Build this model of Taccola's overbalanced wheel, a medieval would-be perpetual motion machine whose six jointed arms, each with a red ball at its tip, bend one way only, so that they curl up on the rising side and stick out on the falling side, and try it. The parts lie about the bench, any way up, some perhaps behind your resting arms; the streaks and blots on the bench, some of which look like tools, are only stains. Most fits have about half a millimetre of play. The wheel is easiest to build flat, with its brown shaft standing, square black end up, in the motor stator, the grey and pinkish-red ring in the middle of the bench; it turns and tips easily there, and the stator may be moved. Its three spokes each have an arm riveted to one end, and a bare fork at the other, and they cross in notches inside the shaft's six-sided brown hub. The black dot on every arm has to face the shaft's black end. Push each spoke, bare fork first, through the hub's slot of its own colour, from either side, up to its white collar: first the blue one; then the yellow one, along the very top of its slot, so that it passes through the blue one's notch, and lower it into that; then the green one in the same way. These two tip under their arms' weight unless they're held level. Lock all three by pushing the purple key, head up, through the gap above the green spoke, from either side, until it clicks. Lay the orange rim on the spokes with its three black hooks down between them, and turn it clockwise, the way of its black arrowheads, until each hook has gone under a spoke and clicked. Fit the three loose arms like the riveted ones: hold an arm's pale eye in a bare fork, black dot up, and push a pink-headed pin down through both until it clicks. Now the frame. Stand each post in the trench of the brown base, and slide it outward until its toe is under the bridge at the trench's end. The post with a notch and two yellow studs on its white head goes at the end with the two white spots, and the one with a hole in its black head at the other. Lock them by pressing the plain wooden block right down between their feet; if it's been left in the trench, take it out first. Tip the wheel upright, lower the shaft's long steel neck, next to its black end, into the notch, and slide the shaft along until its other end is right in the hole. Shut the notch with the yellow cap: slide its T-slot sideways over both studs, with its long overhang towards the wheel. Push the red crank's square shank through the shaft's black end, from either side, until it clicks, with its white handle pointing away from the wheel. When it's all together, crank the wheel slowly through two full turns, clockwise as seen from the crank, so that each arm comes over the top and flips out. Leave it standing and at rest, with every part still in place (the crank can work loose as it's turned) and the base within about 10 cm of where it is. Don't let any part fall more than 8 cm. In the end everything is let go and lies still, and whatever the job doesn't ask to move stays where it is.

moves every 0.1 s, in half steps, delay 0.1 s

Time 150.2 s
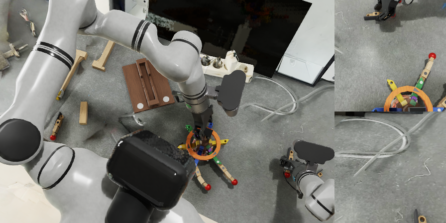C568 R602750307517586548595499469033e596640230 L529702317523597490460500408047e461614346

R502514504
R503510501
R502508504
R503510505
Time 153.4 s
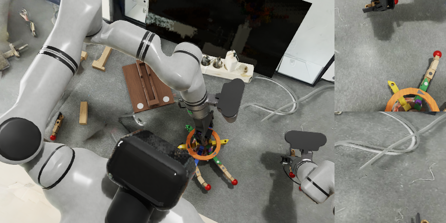C568 R602745308522590538597483483015e597633239 L531712317524597490459500409047e462620346

R477482503478478489490 L503506496497500499460
R471484504476472490490 L502500499499500498466
R470480507477472492490 L502500499500500500477
R468482508479472495490e489498531 L502500499500500500477
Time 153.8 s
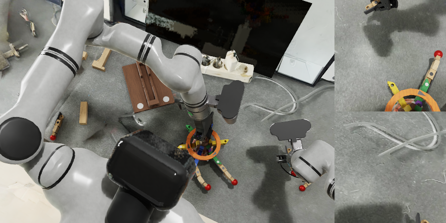C568 R598741307524593526596473506015e595629248 L531714317524597489459500409024e463622345

R468484508480470497490e489506522 L502500499500500500477
R465490498479472500490 L502500499500512500490
R463488499479472502490 L502500499500526500490
R461486507483470507490 L499500498498530501490
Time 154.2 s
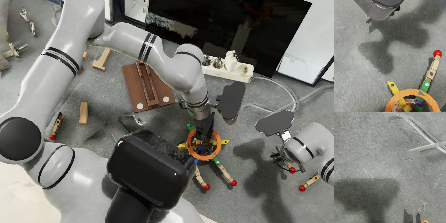C568 R592738307521596516591474532015e593628253 L531714317523597488453500412024e463622345

R460488506486468508490e491502514 L498502496498528501490
R462490505487468509490e495508507 L498502496498528501490
R460494501486470512490 L498500496498530501490
R462496500490472515490 L498500496500516500490
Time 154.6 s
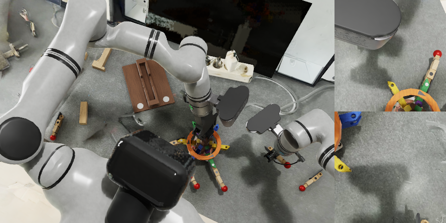C568 R584736308513599510581484556015e591627257 L531714317520596483434500425024e464623345

R458494507493470517490
R463496504496470518490
R463498504497470520490
R465500503498472522490
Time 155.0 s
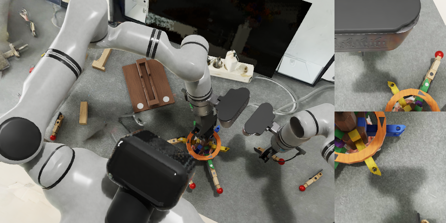C568 R576735308499600506566496575015e591628258 L531714316519597482431500428024e464623344

R464502501500474521490
R466502500502474521490
R467504502504474525490
R472506503506476524490
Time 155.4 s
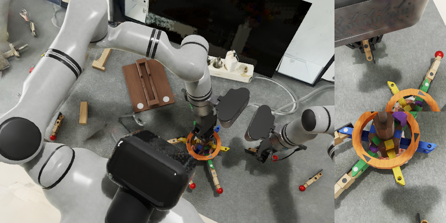C568 R570735309482598505547504588015e591632257 L531714316519597482431500428024e464623345

R471506502506476524490
R473508501509476525490
R474508503511478526490
R476510502511478526490
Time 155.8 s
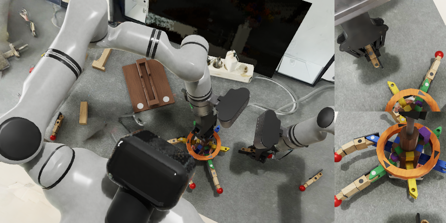C568 R565736309465593506527504596015e589638256 L531714316519597482431501428024e464623345

R477510503513478525490
R477512503508490516490
R477514503501500506490
R482512505
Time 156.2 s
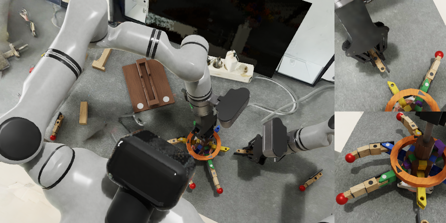C568 R561738310452588507516500599015e586643257 L531714316519597482431501428024e464623345

R488510507501498502490
R491510505
R488508507
R489508506
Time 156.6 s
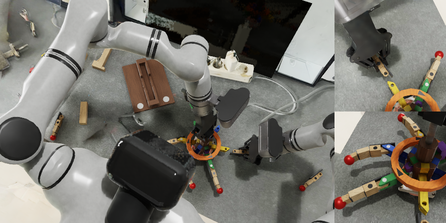C568 R559740310451587507515500599015e585645259 L531714316519597482431501428024e464623345

R496504505
hold
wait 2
R496502502502506499490
R493500499504510498490
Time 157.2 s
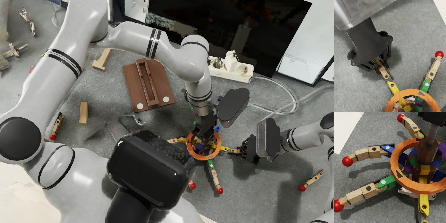C568 R558740311451587508516500599015e585645258 L531714316519597482431501428024e464623345

R494500497504506498490
R496502500
R492500502
R488500504
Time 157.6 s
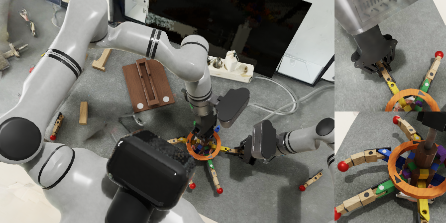C568 R556741311452587511519498598015e587645254 L531714316519597482431501428024e464623345

R488500504
R490500503
R487500505
R487500505
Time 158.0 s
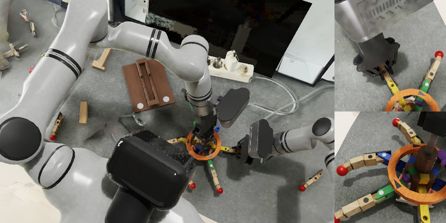C568 R554741311452587511519498598015e587645254 L531714316519597482431501428024e464623345

R487498505
R493498504
R496500502
hold
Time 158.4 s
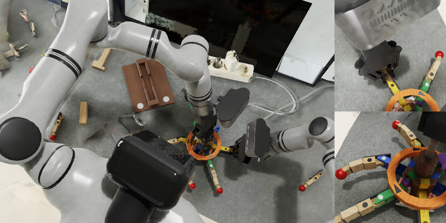C568 R552740311452587511519498598015e587645255 L531714316519597482431501428024e464623345

hold
R498500501501500502514
R498500501501500502510
R498500501500500500507
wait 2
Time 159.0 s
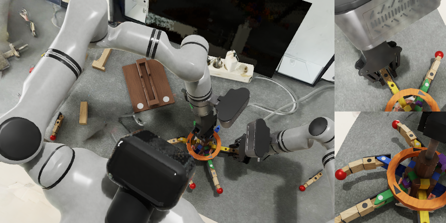C568 R552741312452587511519498598024e587645254 L531714316519597482431500428024e464623345

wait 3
R514472497
R528446494
R533454494496514497500
R525474491490528494500
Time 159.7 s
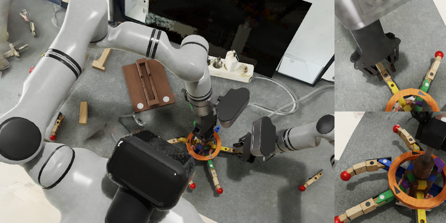C568 R555734311453587511521499598024e589642253 L531714316519597482431500428024e464623345

R520488482490534490500
R524492478492534489500
R529496469493532490500
R531498465493534490500
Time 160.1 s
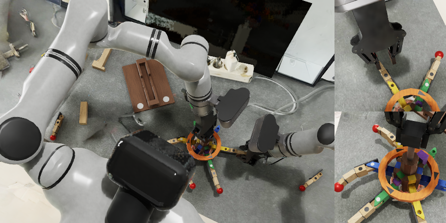C568 R558731307461591515544504590024e594636246 L531714316519597482431500428024e464623345

R530502459493536490500
R531504456494534489500
R534506450496534488500
R535506447496536488500
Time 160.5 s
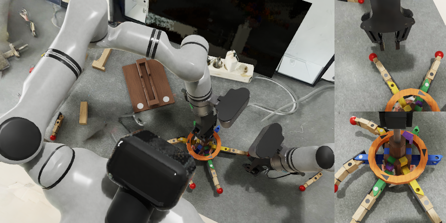C568 R563732299472594519567505574024e598630237 L531714316519597482431500428024e464623344

R535510443497534490500
R534510441499534489500
R536512435499536489500
R536514435502534490500e497500431
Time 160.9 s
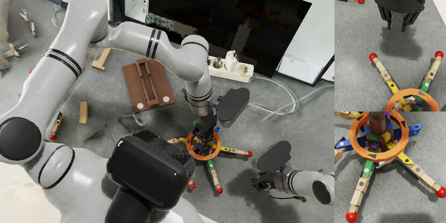C568 R569734288484596523585501553024e599626226 L531714316519597482431500428024e464623344

R537516433502534490500e492508425
R533518430500534491500
R520510457500520496500
R521512455502520495500
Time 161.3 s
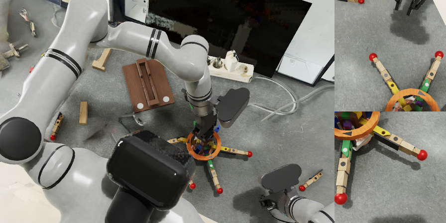C568 R575737275495596527595496531024e597627213 L531714316519597482431500428024e464623344

R528512446505530493500
R518514449500520496500
R519514451503522496500
R525514446506532494500
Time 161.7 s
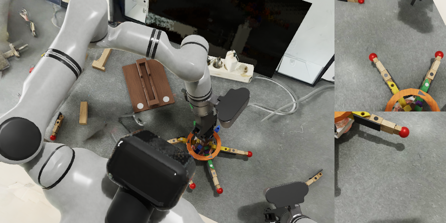C568 R580739267504596529599492515024e593629202 L531714316519597482431500428024e464623344

R516516449501522497500
R514514454503522496500
R524514451508532494500
R523522429507536496500
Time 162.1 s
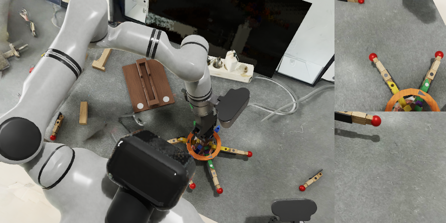C568 R584741258513594532599488495024e586632190 L531714316519597482431500428024e464623344

R520520432510536497500
R524520435511538494500
R521520437512538496500
R516520441512536498500
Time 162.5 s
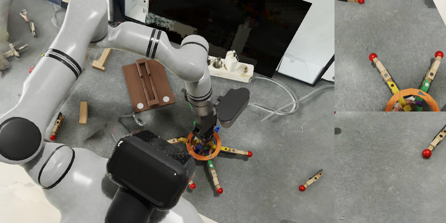C568 R589744246525590535594486469024e570636176 L531714316519597482431500428024e464623344

R514516450511534499500
R507510467506522499500
R507508476508520498500
R510508476511522499500
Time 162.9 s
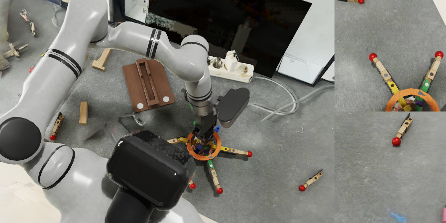C568 R592747238533587536586488450024e556638169 L531714316519597482431500428024e464623344

R505510472509522500500
R504506482504514500500
R503506485506514499500
R508504485509516500500
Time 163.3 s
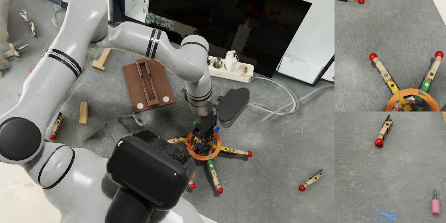C568 R594748235538585536579491439024e547641168 L531714316519597482431500428024e464623344

R503508480509520500500e461510498
R506504486508518498500
R504504486511522499500
R504504486516530500500
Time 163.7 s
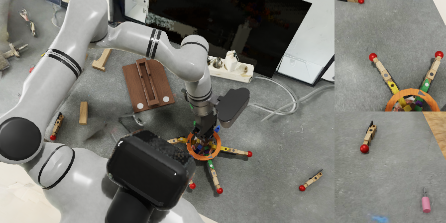C568 R595748233544582537570495429024e539643168 L531714316519597482431500428024e464623345

R499506489510520502500
R499504494503506501500
R503500496
R502502495
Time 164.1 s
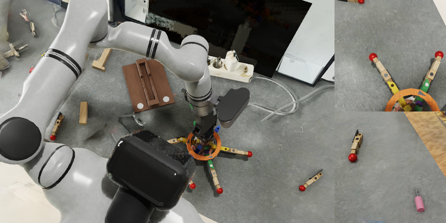C568 R595749232547580538562500422024e533646169 L531714316519597482431500428024e464623345

R502502495
R502502495
R502502495
R502502495
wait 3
R522496515500498500500
R540494528501496502500
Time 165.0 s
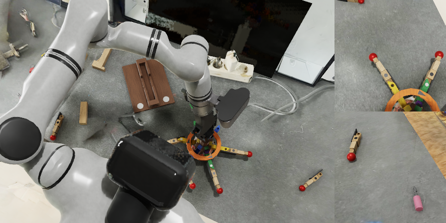C568 R596749232547580537562500422024e534646169 L531714316519597482431500428024e464623345

R538494529500494500500
R532502521
R526508518500498500500
R521508518501496502500
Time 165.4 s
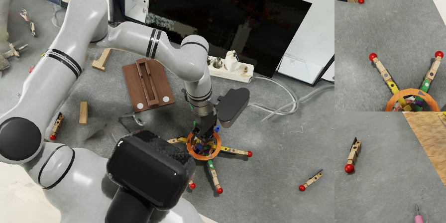C568 R603749237546580538564500423024e543647170 L531714316519597482431500428024e464623345

R516506512
R512508510
R506510508
R505512509
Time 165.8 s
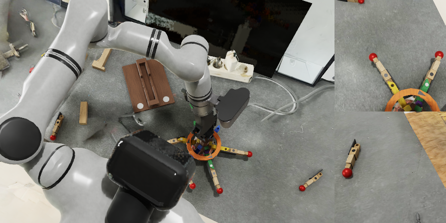C568 R606750239545580539565500424024e548648171 L531714316519597482431500428024e464623345

R505512509
R503510505
R501508506
R501508506
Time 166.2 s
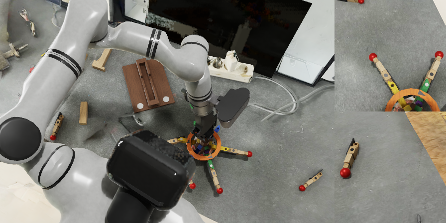C568 R608752240545580539565500424024e550650172 L531714316519597482431500428024e464623345

R498504505500500500476
R497502504500500500476
R499500503500500500488
R500500500500500500490
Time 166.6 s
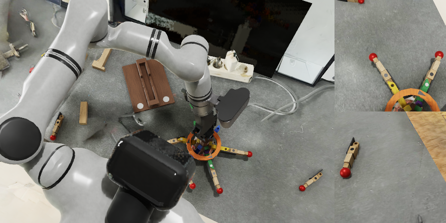C568 R608753240545580539565500424011e550651173 L531714316519597482431500428024e464623344

R500500500500500500490
R498500501500500500490
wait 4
R500476500499500503490 L500500500498514501490
R498452501 L500500500498530501490
R490450507500506516490 L500500500498534501490
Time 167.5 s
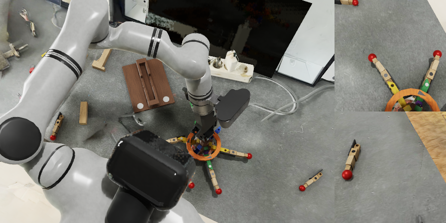C568 R607750241545580539565501424011e552648173 L531714316517596480425500434024e465624344

R479462511499512532490 L503500501500534500490
R469462528498508535490 L502502499500532500490
R463460536496508531490 L502502499500530500490
R473472526497504520490 L502500499500518500490
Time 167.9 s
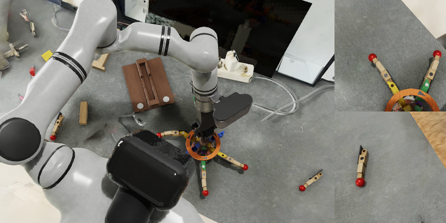C568 R601742245529589536557514419011e567636174 L531714317512596476411500455024e469625342

R471476527498504517490 L504500498500516500490
R456476533494508523490 L502500499500524500490
R457472543496504522490 L501502497500522500490
R458474541496504522490 L501502497500520500490
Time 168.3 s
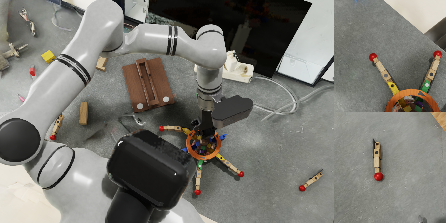C568 R593737252516593533550521416011e577629180 L531714317508596475405500470024e472625340

R453476539494506523490 L501500497500522500490
R449474545494504523490 L500500500501524502490
R449474548494504523490 L500500500501524502490
R449474548493506522490 L499500498500522500490
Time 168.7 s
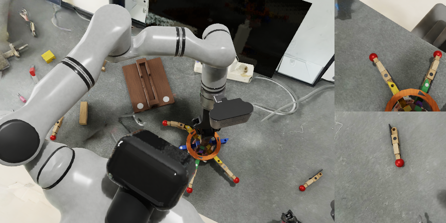C568 R583732260501596529542526413011e586627189 L531714316504596474401500486024e476626337

R449476548493506522490 L499502498500522500490
R469486530496502514490e523496538 L500502500501512502490
R468486533496504514490e522498541 L500500500501512502490
R457482539492506520490 L500500500500520500490
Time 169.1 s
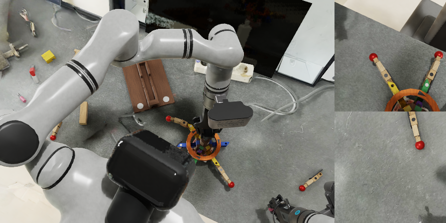C568 R574728267489596525536527410011e592628198 L531714316500596474400500499024e480626335

R446476552494504523490 L500502500500522500490
R467486531496502514490 L499502498501514502490
R465488532494504514490 L499500498501514502490
R455486538490506519490 L498500501500522500490
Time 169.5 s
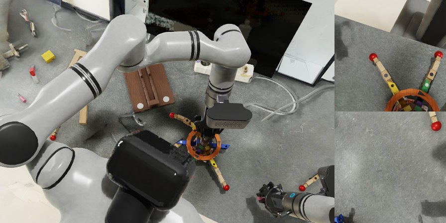C568 R566725274478595521529527408011e596630208 L531714316497596474401500513024e483626332

R443480551492504523490 L497502499500522500490
R442482549490506524490 L499502498501512502490
R441484547488506524490
R444484544489504522490
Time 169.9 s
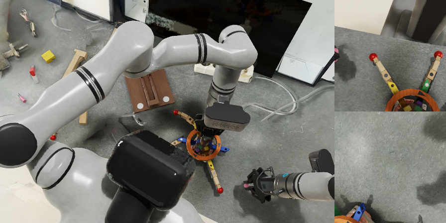C568 R556722283464592515521524405011e597634220 L531714316493596474403500524024e486626329

R443486546487506523490
R441490547485508526490
R450492538489506522490
R453494534486506521490
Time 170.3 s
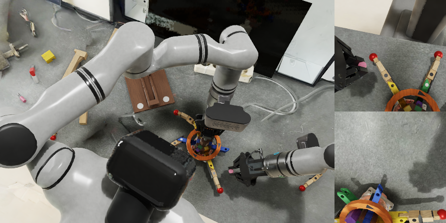C568 R545719292450586509512517402011e596639234 L531714316493596475403500524024e486626328

R454498533483506523490
R462498527487504518490
R469506519484506520490
R475512518480508522490
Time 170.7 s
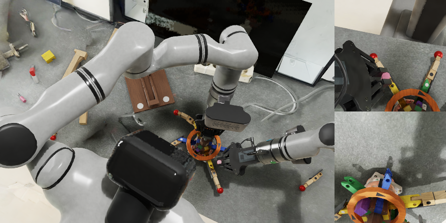C568 R538719298439579503506508400011e592643244 L531714316493596475403500524024e486626328

R479510511484506517490
R485510506493502508490
R494516501
R498516501
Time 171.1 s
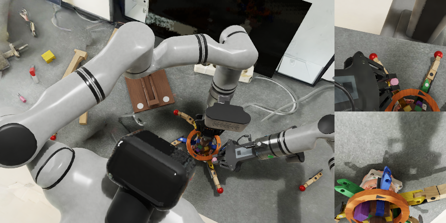C568 R535722300431573498502500400011e588647251 L531714316493596475403500524024e486626328

R501514502
R501514502
R501516502
R500516500499500503490
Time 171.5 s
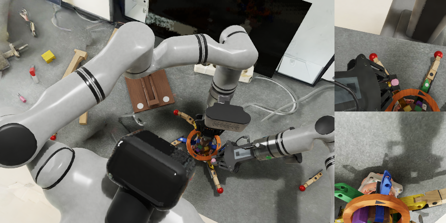C568 R535725300431573498502500400011e587648251 L531714316493596475403500524024e486626328

R500508500
hold
hold
hold
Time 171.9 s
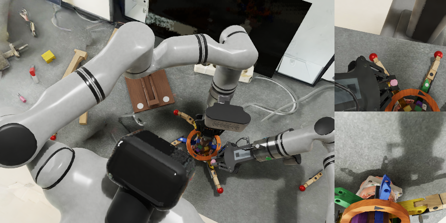C568 R535726300431572498502499400011e586649252 L531714316493596475403500524024e486626328

hold
R500504500501500502504
R500508496
R500512496501500502500
R501514497
R500512500
